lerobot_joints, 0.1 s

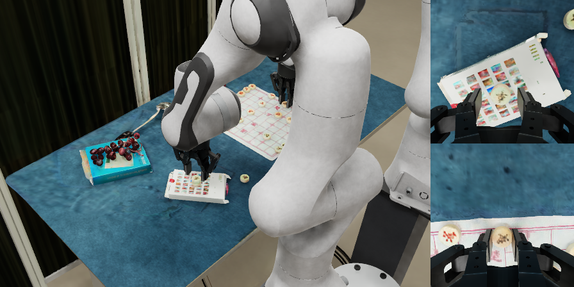R joints -2 17 -2 -143 1 160 40, 467 -278 24, 0 0 -100, -100 -1 0, 22. L joints -18 3 8 -156 -2 160 22, 397 185 60, 1 -1 -100, -96 -27 0, 42. Camera -299 793 954, 54 -53 -65, -70 -72 0
{"right_j1.pos": -1.6, "right_j2.pos": 17.1, "right_j3.pos": -1.6, "right_j4.pos": -142.8, "right_j5.pos": 1.4, "right_j6.pos": 159.8, "right_j7.pos": 40.1, "right_grip.pos": 26, "left_j1.pos": -17.7, "left_j2.pos": 3.3, "left_j3.pos": 8.0, "left_j4.pos": -156.2, "left_j5.pos": -2.2, "left_j6.pos": 159.9, "left_j7.pos": 21.8, "left_grip.pos": 49}

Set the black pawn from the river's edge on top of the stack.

{"right_j1.pos": -1.4, "right_j2.pos": 13.0, "right_j3.pos": -1.8, "right_j4.pos": -143.4, "right_j5.pos": 1.0, "right_j6.pos": 156.4, "right_j7.pos": 40.2, "right_grip.pos": 0, "left_j1.pos": -16.8, "left_j2.pos": -5.3, "left_j3.pos": 10.2, "left_j4.pos": -158.9, "left_j5.pos": -24.5, "left_j6.pos": 155.7, "left_j7.pos": 45.0, "left_grip.pos": 50}
